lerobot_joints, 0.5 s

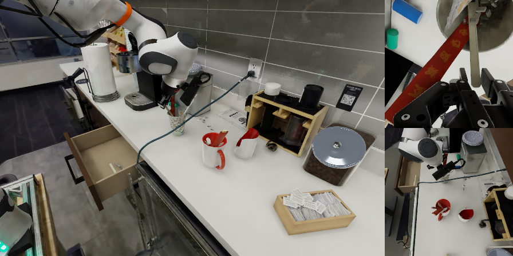R joints -18 16 16 -108 34 121 -142, 624 89 348, 3 55 -84, -86 -41 -30, 24. Camera 245 -581 722, 52 65 -55, 78 -62 1
{"j1.pos": -17.6, "j2.pos": 16.2, "j3.pos": 16.2, "j4.pos": -108.2, "j5.pos": 34.3, "j6.pos": 121.3, "j7.pos": -142.2, "grip.pos": 27}

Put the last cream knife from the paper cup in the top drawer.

{"j1.pos": -17.4, "j2.pos": 16.3, "j3.pos": 16.0, "j4.pos": -107.3, "j5.pos": 33.1, "j6.pos": 119.9, "j7.pos": -141.6, "grip.pos": 0}
